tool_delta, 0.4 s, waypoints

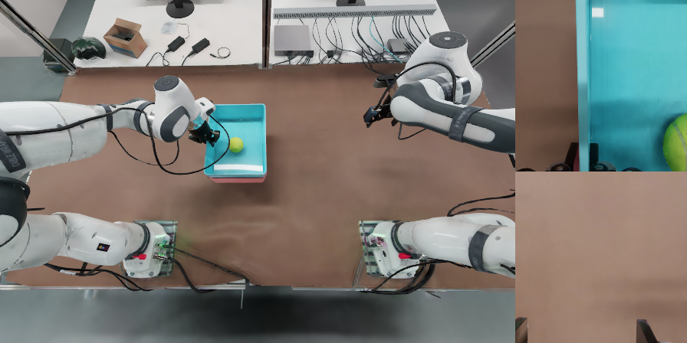R 460 678 426, 12 99 0, 99 -12 0, 84. L -216 779 404, 11 99 0, 99 -11 0, 8. Camera 939, -2 94 33, 100 2 0

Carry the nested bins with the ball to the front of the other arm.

R500500500500500500501 L526332486499500500492
